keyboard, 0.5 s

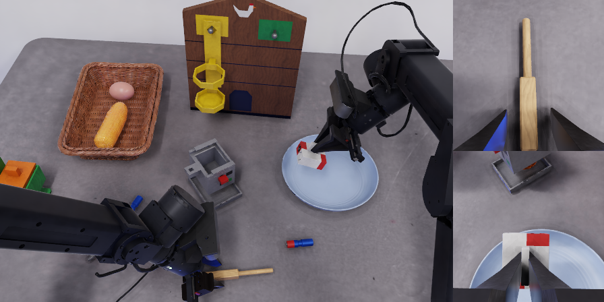R 174 630 536, -64 77 -5, 4 10 99, 6. L -15 730 326, 57 82 6, 11 0 -99, 37. Camera 743, 0 77 64, 100 0 0

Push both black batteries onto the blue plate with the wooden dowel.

R> d8 f39 w9 i2 q2 j3 x6 L> x1
